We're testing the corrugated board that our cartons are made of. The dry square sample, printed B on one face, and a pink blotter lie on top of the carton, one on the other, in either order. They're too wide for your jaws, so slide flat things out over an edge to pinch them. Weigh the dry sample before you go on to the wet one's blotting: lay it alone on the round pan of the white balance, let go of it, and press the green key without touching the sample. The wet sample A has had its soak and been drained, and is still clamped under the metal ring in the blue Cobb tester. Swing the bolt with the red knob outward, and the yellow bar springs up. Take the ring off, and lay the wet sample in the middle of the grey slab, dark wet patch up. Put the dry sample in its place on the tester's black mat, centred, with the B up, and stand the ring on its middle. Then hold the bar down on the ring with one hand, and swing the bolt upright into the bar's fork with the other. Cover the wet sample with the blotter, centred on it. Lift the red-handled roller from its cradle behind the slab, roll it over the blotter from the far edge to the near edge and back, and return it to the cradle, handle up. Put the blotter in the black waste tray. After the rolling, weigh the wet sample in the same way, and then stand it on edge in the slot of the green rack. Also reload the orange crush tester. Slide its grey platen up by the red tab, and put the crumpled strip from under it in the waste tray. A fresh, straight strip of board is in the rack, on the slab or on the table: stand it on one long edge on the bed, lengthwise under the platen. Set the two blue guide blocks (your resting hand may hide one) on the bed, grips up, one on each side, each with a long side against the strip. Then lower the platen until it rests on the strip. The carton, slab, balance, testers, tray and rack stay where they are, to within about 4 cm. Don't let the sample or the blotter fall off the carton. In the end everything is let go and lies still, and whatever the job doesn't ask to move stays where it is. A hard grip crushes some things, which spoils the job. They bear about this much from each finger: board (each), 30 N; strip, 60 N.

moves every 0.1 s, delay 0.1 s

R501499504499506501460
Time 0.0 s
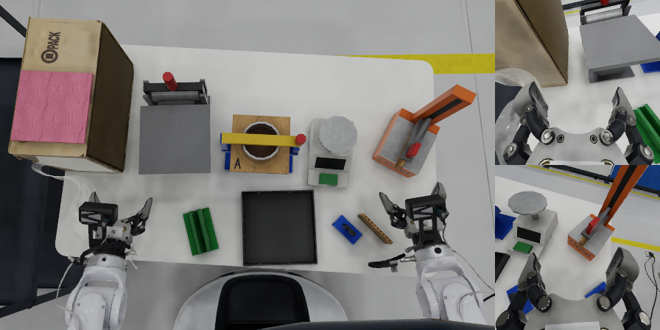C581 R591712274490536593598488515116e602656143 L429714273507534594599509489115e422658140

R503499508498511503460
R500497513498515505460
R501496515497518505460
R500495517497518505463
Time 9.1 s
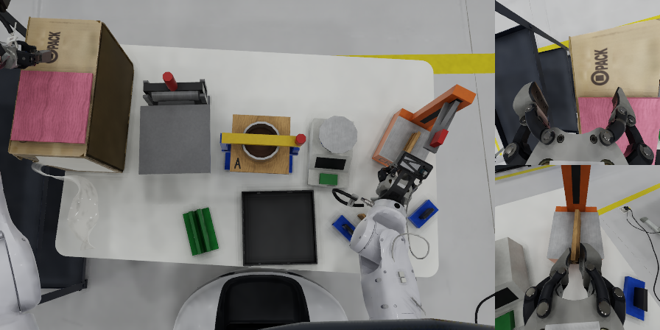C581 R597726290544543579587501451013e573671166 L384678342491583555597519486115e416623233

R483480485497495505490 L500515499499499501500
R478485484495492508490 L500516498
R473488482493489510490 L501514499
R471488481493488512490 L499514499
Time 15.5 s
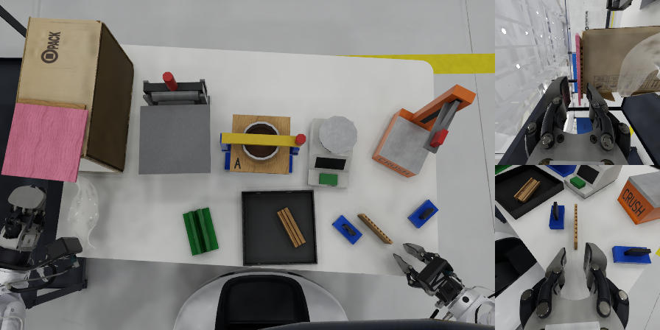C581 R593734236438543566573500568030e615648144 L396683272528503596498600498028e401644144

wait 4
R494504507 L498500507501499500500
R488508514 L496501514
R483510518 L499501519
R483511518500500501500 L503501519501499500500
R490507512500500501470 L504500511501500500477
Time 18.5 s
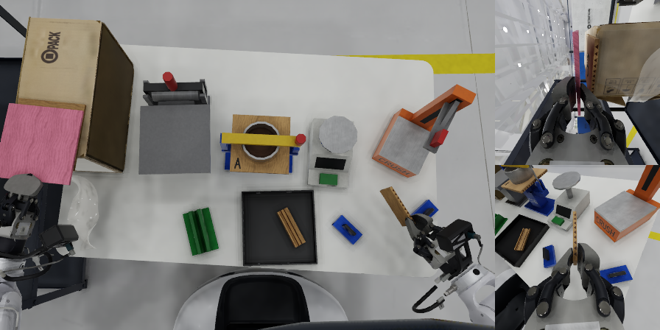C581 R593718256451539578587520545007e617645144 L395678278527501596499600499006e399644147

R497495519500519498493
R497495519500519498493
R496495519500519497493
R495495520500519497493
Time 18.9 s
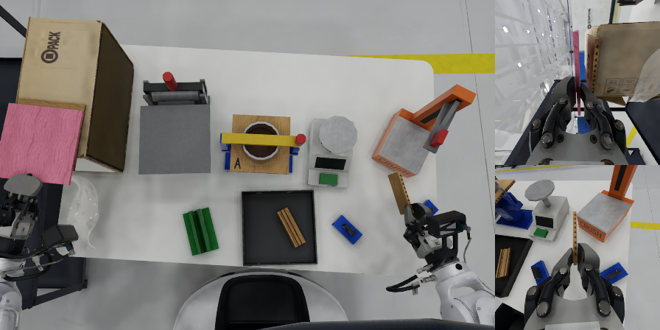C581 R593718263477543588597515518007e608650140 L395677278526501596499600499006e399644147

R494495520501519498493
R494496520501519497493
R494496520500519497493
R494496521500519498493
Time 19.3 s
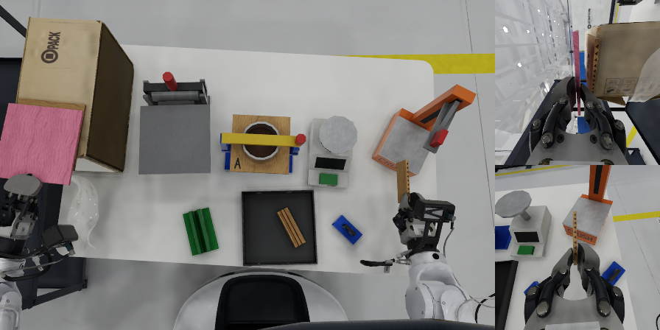C581 R593718270505544589599509490007e596657141 L395677278526501596499600499006e399644147

R495495521501517498493
R495496514501510499493
R496497512501509499493
R499499510500510498493
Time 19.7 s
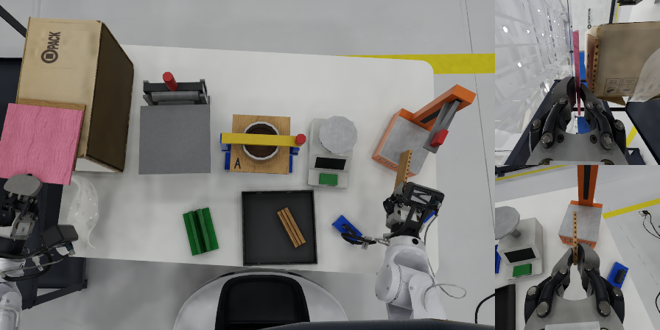C581 R592717275525544586595505469007e585664146 L395677278526501596499600499006e399644147

R496498511500509499493
R498498510500508498493
R498498510501508498493
R497498510501508499493
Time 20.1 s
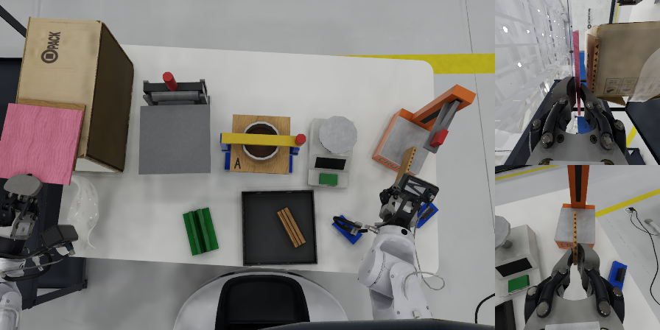C581 R592718278538544582590502457007e579667151 L395677278526501596499600499006e399644147

R498497510500508499493
R499497507500504499493
R498498504
hold
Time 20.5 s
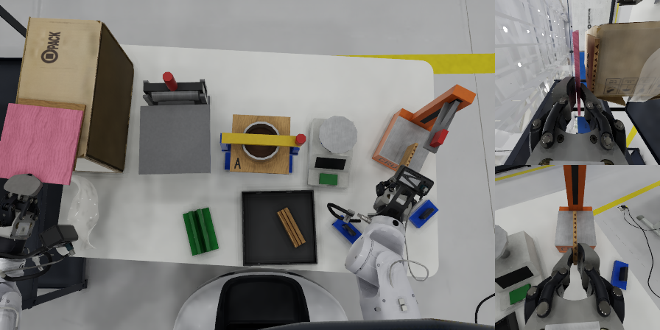C581 R592717281545544578587501450007e575669156 L395677278526501596499600499006e399644147

R500498501
R500497501
R500497501
R500498501
hold
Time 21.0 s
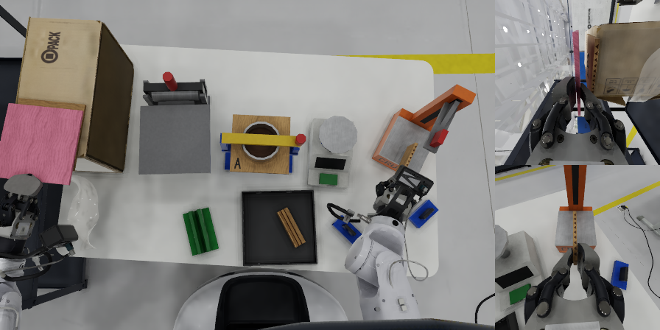C581 R592717281545543578587501450007e575669156 L395677278526501596499600499006e399644146

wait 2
R504501507 L514498498
R509503514501501500493 L529496497500499500500
R510504515 L533495497
R509504514 L534495497500500500500
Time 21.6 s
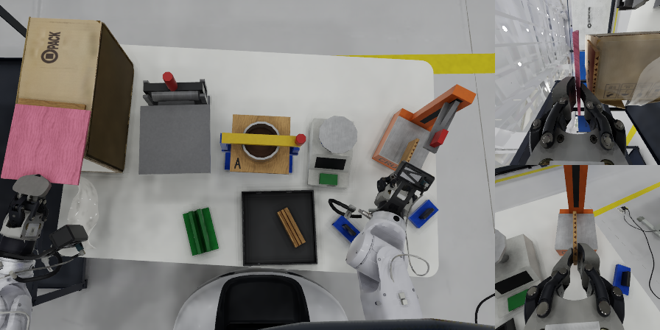C581 R593718284545543578586501450007e575669159 L401677277525501597498600499006e401644144

R509504514501501500493 L535495496500499500500
R510503514 L540495495
R507503509 L527496497500500499500
R506502509 L527497498499499499500
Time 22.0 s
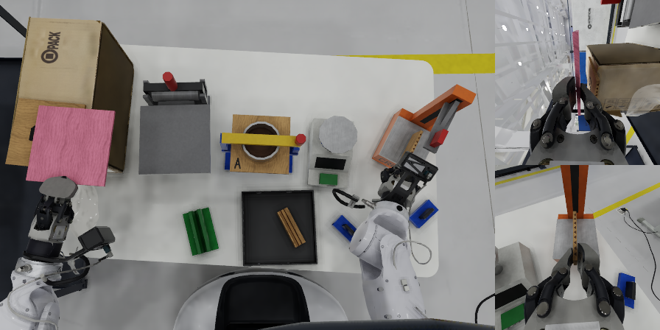C581 R596719289546542578586501449007e575670163 L413675276523501597498600499006e403644141

R508503510501500499493 L533499497
R509503512 L542498495500500500500
R507504508 L527499497
R504504505 L527502497500499499500e513509496
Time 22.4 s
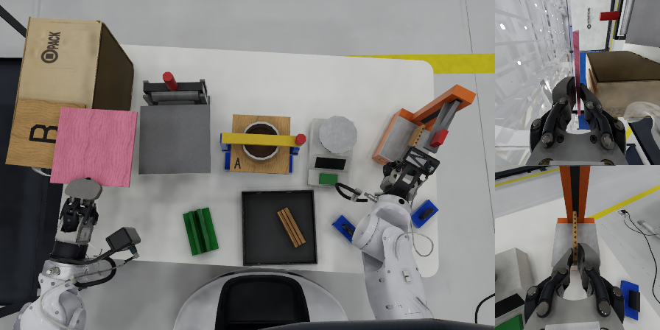C581 R598720293546540579586501449007e575671167 L426675275522502598498600498006e407646138

R503505503e495501505 L531506497e517512497
R503506503 L539508496499499498500
R502504502 L525505498
R501502501 L523510498500499499500
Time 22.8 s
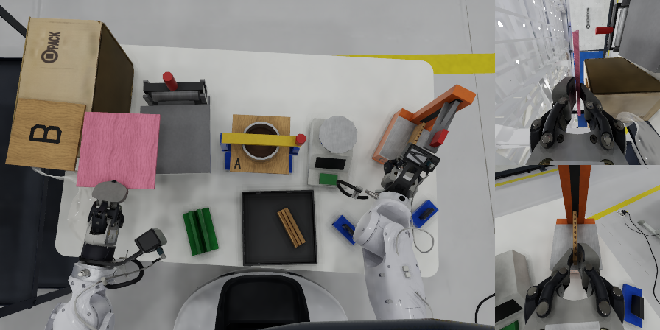C581 R599722294546540579586501449007e575671169 L437677274520503598498600497006e413650137

L524518499
L530526497499498499500e509512509
L519517498e499505509
R500501500500501501514 L518520498
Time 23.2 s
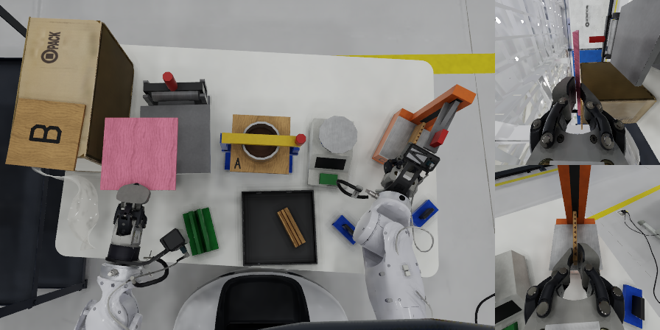C581 R599722295546540579586501449007e574671170 L446684274516503599499600497006e417654139

R500501500500501501513 L516527499500499501500
R500500500500500500511 L518535499
L512523499e499506513
L509523503499499500500e494506518
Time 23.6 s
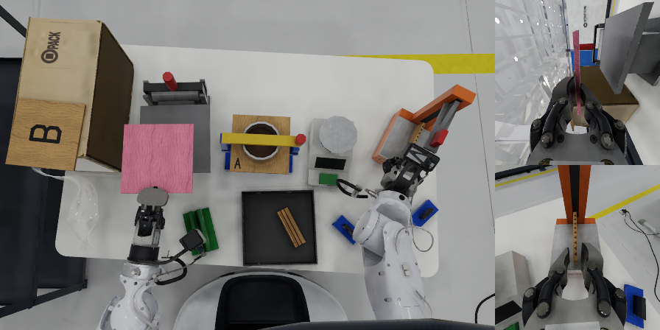C581 R599722295546541579586501449019e574671170 L452694273515503599499600497006e421658142

L511529507
L513536508499499500500
L508524506
L504521510e496506523
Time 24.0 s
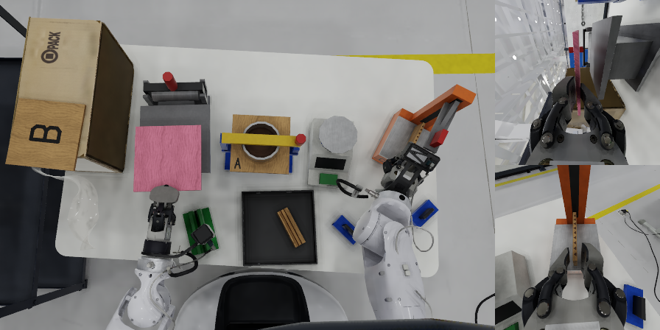C581 R599722295546541579586501449019e574671170 L455705276513504599499600496006e422662150

L501524515e494507531
R493498487 L501524512
R485496474 L501520506
R486499479 L502511503
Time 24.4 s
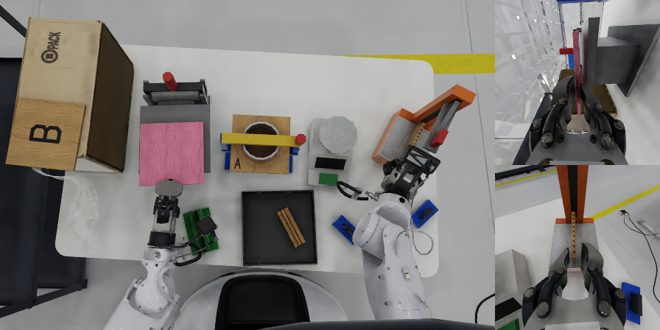C581 R598721292547540579586501449019e574671167 L455714280513504599499600496006e422665158

R487501482502494500500 L501504502500501500518e491498511
R487498480504489499500 L501501501500501500518e487496511
R491502482501493500500 L501501500500501501513
R493503487502490499481 L502501499
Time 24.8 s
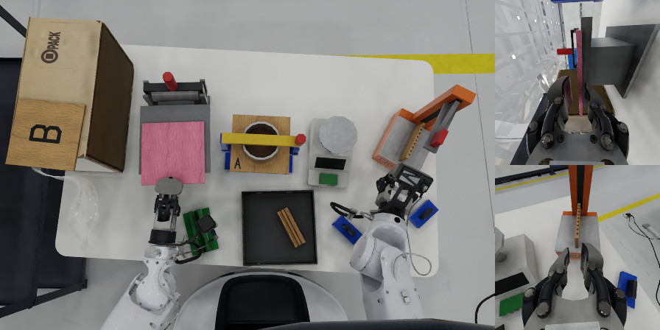C581 R593720284540537584590502456019e576669157 L455715281513504599499600497022e420665161

R491500490505484499481
R493503485505482498490 Le490496509
R495503485505483498500 Le488496511
R498503490503489499500
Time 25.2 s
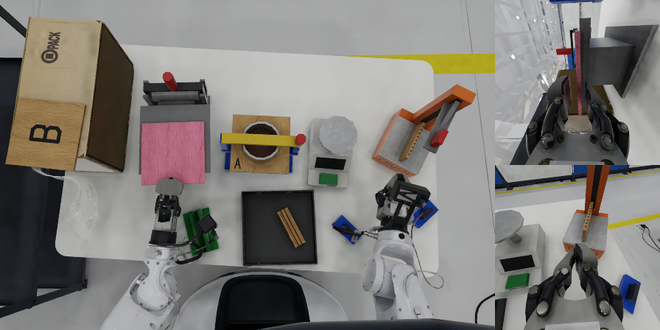C581 R589720280521530593597503477000e582666151 L456716281513504599499600496023e419665163

R499504491502491499500
R496501493503490499500
R498503492503491498500
R499502494502493499500 Le490496510
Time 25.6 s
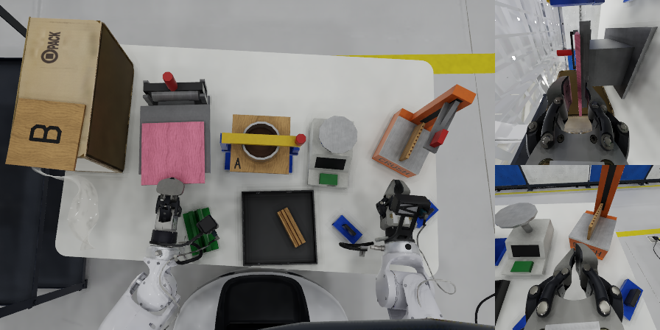C581 R588720277507525597600502492000e589664148 L456716280514504599498600496023e418664164

R498502494502492499500 Le490496511
R497501493503491499500
R498503493502492499500
R499503496500496500500
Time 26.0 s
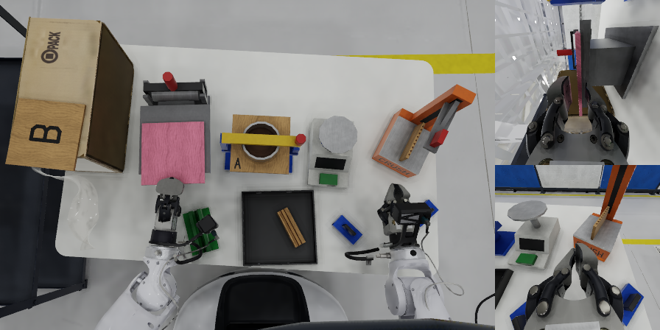C581 R587720275496521598600501504000e593662147 L456716281514504599498600496023e416663166

R499501499
hold
hold
hold
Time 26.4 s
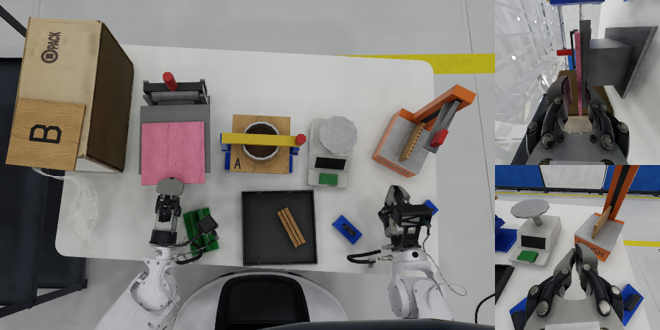C581 R586721274494521598600501506000e594662147 L456716280514504599498600496023e415663166

hold
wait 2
L498500485
L496500470
L497502475
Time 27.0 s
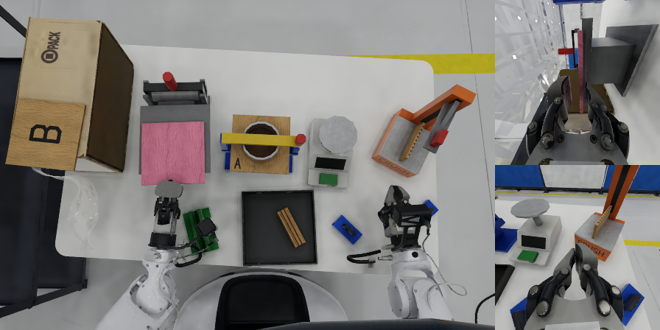C581 R586721274494521598600501506000e594662147 L455715277513503599499600497023e414662165

L491496479502504496500
L483489477505507492500
L483495479502506495500
L479493492501505499500
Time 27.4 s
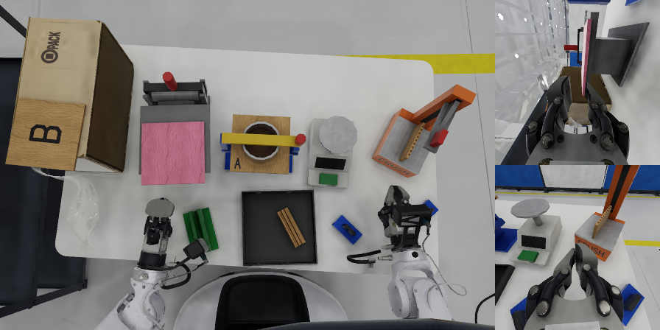C581 R586721274494521598600501506000e594662147 L451713268519499598505600500023e408657160

L474486501501505500500
L466484504501505501500
L480489502501504500500
L480490503500504501500
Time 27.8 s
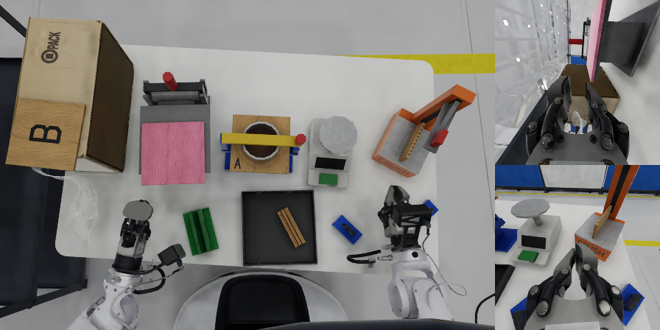C581 R586721274494521598600501506000e594662147 L440708267525497597507600501023e400650161

L475488506500504501500e487485497
L466484509500504502500e486483497
L477490505
L477490505500502502500
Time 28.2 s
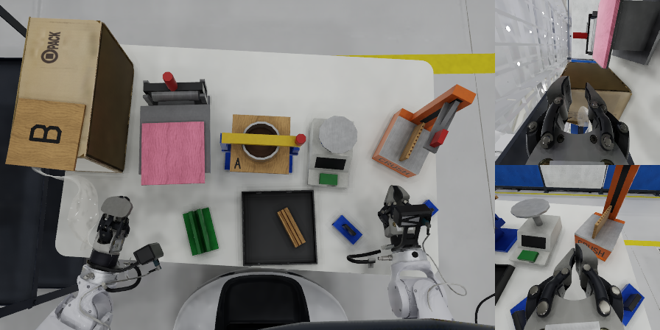C581 R586721274494521598600501506000e594662147 L430703269530497595506600501023e394644162

L475488506500504501500
L467485509500504503500e489484501
L478490506500503502500e497494494
L476491505500502502500
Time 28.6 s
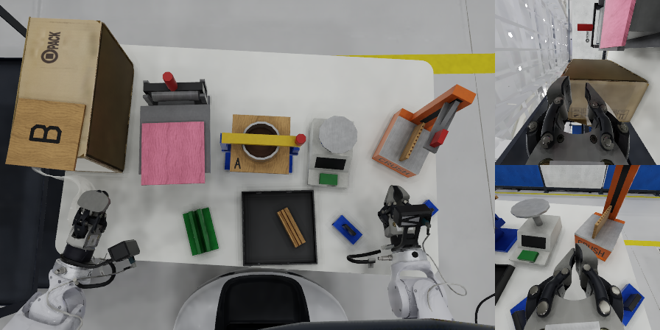C581 R586721274494521598600501506000e594662147 L421698272535498594504600501023e390638163

L472489507499503502500
L465485510500503503500
L478490507500502502500e500498496
L478491506500503502500e502502494
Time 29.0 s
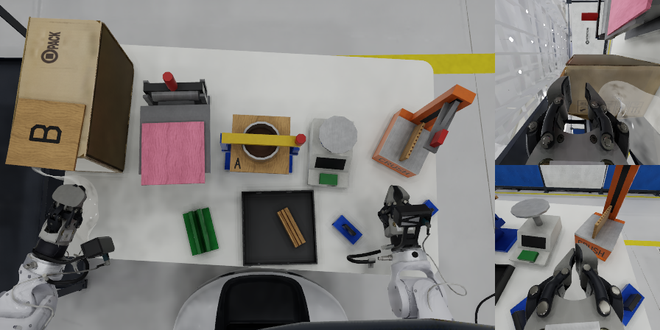C581 R586721274494521598600501506000e594662147 L410693274538499592502600500023e387634164

L473489506500503501500
L468487509500502502500
L476490506
L481492505500502502500e502504498
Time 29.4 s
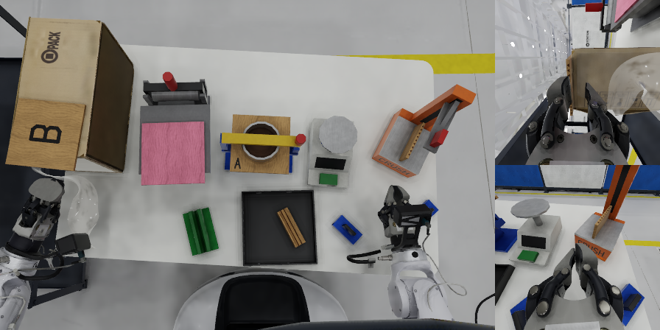C581 R586721274494521598600501506000e594662147 L401689277542500591501600500023e387634164

L485494504e504507496
L485495503
L489497502499500500500
L492498502
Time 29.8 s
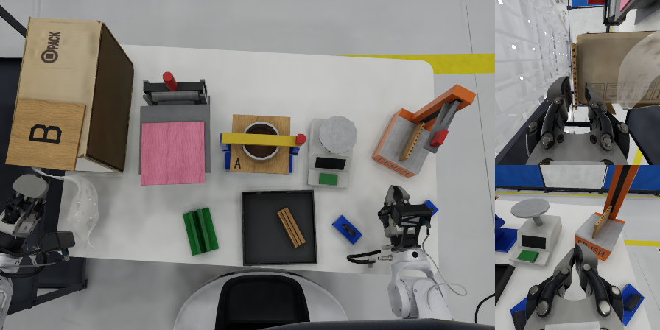C581 R586721274494521598600501506000e594662147 L395687278544501590500600500023e388635163

L492497502500501501500e503506499
L492497501e504507498
L491496502
L493498501500501500500
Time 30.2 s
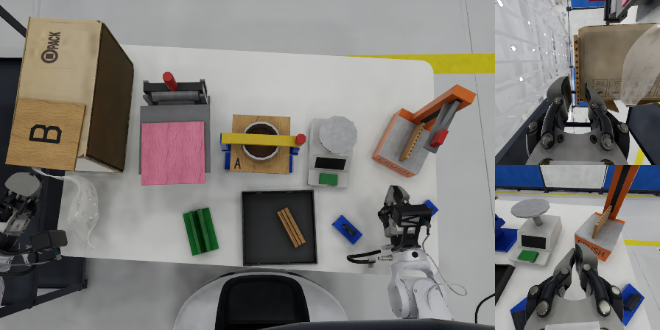C581 R586721274494521598600501506000e594662147 L393685279545501589499600499023e388636164

L497500501
L498501500
L500502499
L500502499
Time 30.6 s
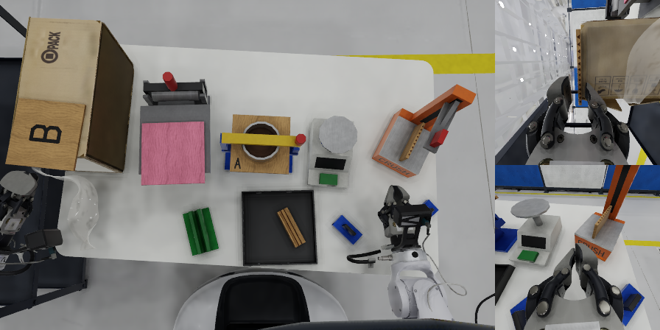C581 R586721274494521598600501506000e594662147 L391684279546501589499600500023e388636164

L500502499
L500502499
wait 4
L504500506
L507500513
L509499517
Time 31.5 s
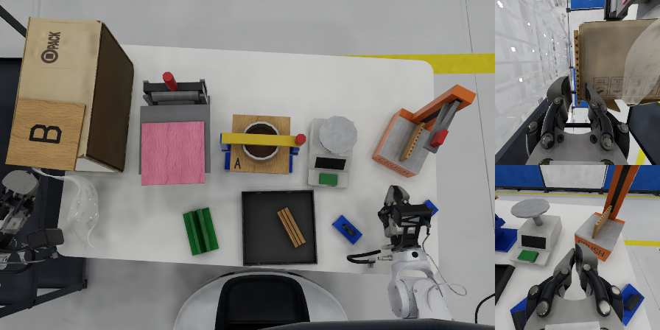C581 R586721274494521598600501506000e594662147 L392685280546502589499600499023e389637165

L509499517
L505500510
L502499504500500501482
L500500501499500501482
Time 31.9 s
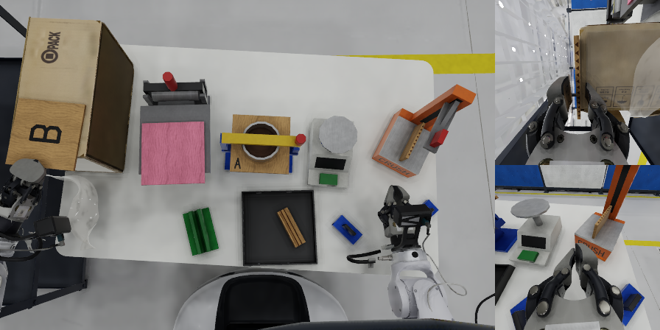C581 R586721274494521598600501506000e594662147 L395685286546501589499600499020e390639167

L500499501500500500489
hold
hold
hold
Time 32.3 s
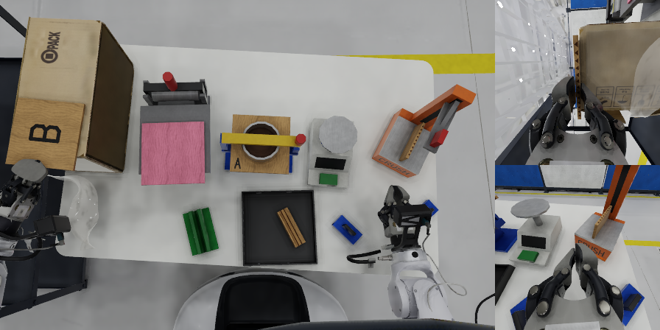C581 R586721274494521598600501506000e594662147 L395685286546502589499600499007e389638167

L499493497
L498485495
L497480495
L497480496
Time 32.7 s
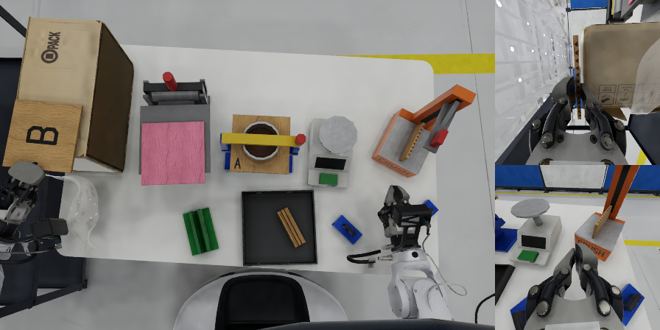C581 R586721274494521598600501506000e594662147 L394682284546502589499600498007e388636166

L498488498e498494494
L500494500e501501496
L500497501
L500498501
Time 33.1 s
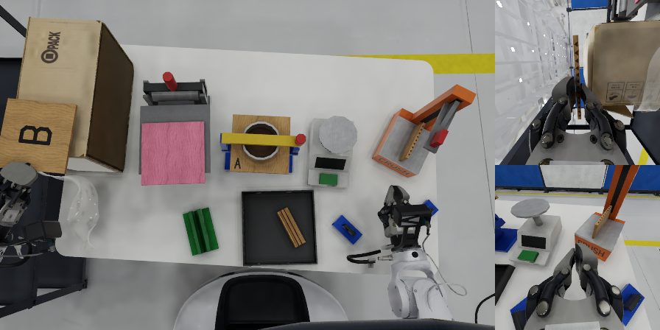C581 R586721274494521598600501506000e594662147 L394679283546502589499600498007e387633164

L500497501
L500498501
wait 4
L515499500501499499500
L530499500502497498500
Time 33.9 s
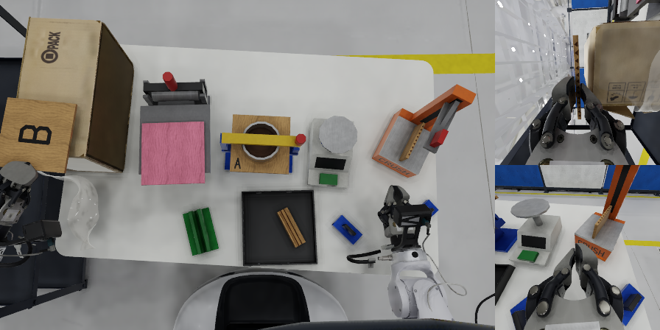C581 R586721274494521598600501506000e594662147 L394678284545501589499600499007e387633163

L533500498501498498500
L533500498501498497500
L535499499502497497500
L540499498503498496500
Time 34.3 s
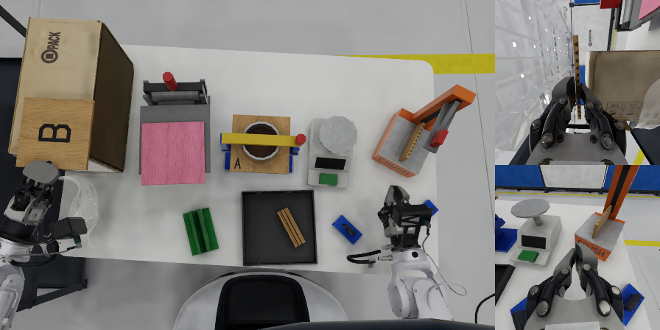C581 R586721274494521598600501506000e594662147 L406678284541498591501600501007e388634160

L527499498502499497500e509513491
L527499499501498498500e511514491
L530498500502496498500
L539498499503497496500
